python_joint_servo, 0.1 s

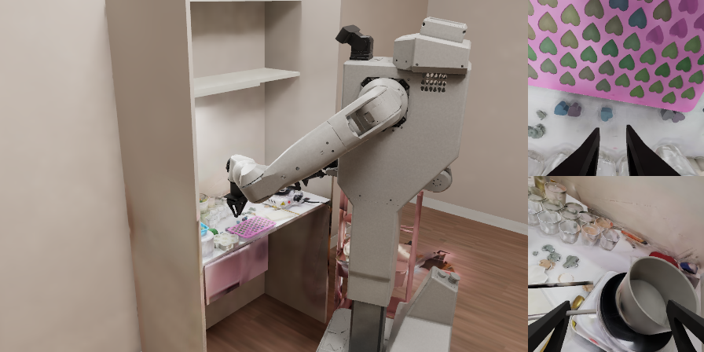R joints 32 -15 1 125 5 -28 -1, 439 -256 137, 91 0 -41, 13 -95 29, 89. L joints 53 22 -78 -78 -43 -42 76, 573 -10 49, 0 1 -100, 14 99 1, 24. Camera -230 1677 897, 35 -87 -34, -93 -38 0
right.servo_j([0.552, -0.254, 0.015, 2.178, 0.089, -0.483, -0.014])
right.gripper.move(0.089)
left.servo_j([0.920, 0.391, -1.366, -1.356, -0.750, -0.732, 1.325])
left.gripper.move(0.024)

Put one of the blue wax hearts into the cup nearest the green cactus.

left.servo_j([0.927, 0.386, -1.389, -1.346, -0.760, -0.717, 1.289])
left.gripper.move(0.025)
